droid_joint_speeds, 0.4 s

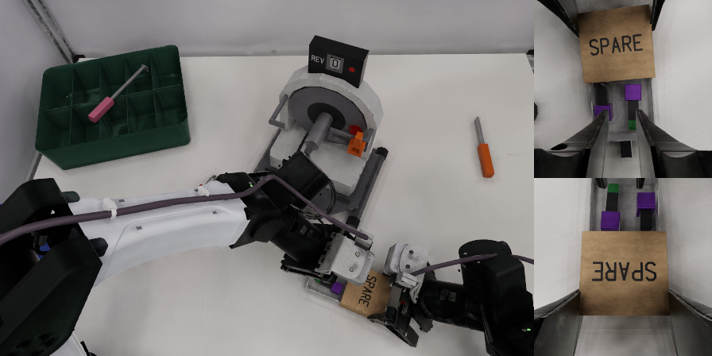R joints 23 59 4 12 -37 -28, 163 -140 22, 31 79 -54, 93 -37 0, 72. L joints -50 107 65 -22 40 59, 193 -55 60, -28 -68 -68, -89 44 -7, 23. Camera -3 6 703, 50 7 -86, 4 -100 -5

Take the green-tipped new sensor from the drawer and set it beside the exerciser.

[0.00, 0.00, 0.00, 0.00, 0.00, 0.00, 0.29, 0.00, 0.07, 0.00, 0.00, 0.01, 0.01, 0.74]
